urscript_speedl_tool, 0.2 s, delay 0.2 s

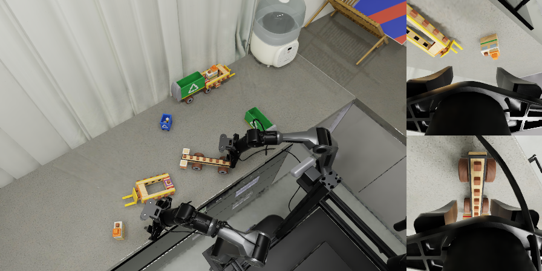R 111 1165 616, -44 90 8, -16 1 -99, 51. L -195 1097 302, -63 74 22, -33 0 -94, 72. Camera 1302, 0 85 52, 100 0 0

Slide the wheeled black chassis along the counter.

speedl(in_tool([0.046, 0.006, 0.018, 0.03, 0.06, 0.00]), a=5) # right
rq_move(100) # right
speedl(in_tool([0.000, 0.000, 0.000, 0.00, 0.00, 0.00]), a=5) # left
rq_move(40) # left
